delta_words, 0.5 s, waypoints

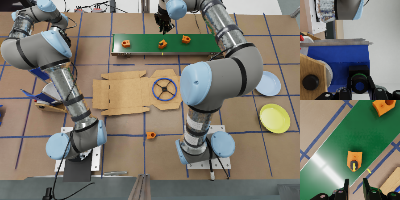R 84 764 677, 0 100 0, 68 0 -73, 24. L -571 781 470, -9 0 -100, 0 -100 0, 27. Camera 987, 1 95 31, 100 -1 0

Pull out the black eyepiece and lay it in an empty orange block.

R right 0 tipaway 0 L right 1 away 17 tipaway 0 close 27
